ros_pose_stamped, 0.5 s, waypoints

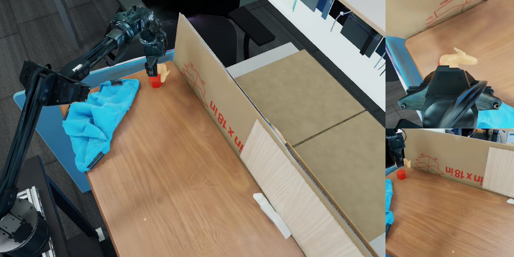R 393 272 76, 3 1 -100, -38 -92 -2, 28. Camera 216 -312 704, 24 49 -84, 89 -45 0
pose: {position: {x: 0.3927, y: 0.2715, z: 0.0763}, orientation: {x: -0.980, y: 0.196, z: -0.012, w: 0.008}}
gripper: {position: 0.0283}

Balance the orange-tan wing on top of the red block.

pose: {position: {x: 0.3834, y: 0.2885, z: 0.0536}, orientation: {x: -0.983, y: 0.183, z: -0.008, w: -0.001}}
gripper: {position: 0.0156}
